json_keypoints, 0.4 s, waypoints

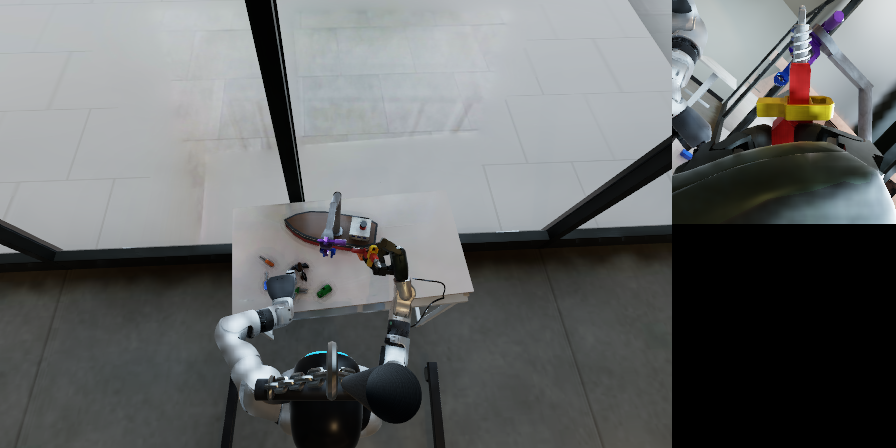R 333 -108 243, 8 97 25, 70 -23 68, 16, tips -28 74 131, -23 91 128, -57 44 58. L 298 115 15, 14 -28 -95, 99 -5 16, 22, tips 22 64 121, 23 89 125, 50 34 46. Camera 26 -8 1100, 42 -2 -91, -2 -100 1
{"right": {"points": [323.6, -224.1, 213.9, 320.6, -104.0, 231.1, 346.0, -112.4, 255.6], "thumb": [-28.3, 73.6, 130.6], "index": [-23.1, 91.2, 127.8], "middle": [-57.2, 43.9, 57.7]}, "left": {"points": [280.7, 148.1, 129.2, 318.1, 113.8, 18.5, 277.1, 115.8, 11.8], "thumb": [22.3, 63.7, 120.8], "index": [22.6, 89.0, 125.0], "middle": [49.7, 34.2, 46.3]}}

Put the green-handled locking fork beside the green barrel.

{"right": {"points": [323.6, -224.2, 213.9, 326.3, -105.9, 236.6, 340.3, -110.5, 250.1], "thumb": [-28.3, 74.0, 130.3], "index": [-23.2, 91.5, 127.9]}, "left": {"points": [280.1, 147.3, 125.1, 307.0, 113.6, 12.7, 287.3, 114.8, 9.4], "thumb": [20.7, 69.8, 119.1], "index": [20.9, 83.5, 123.2]}}
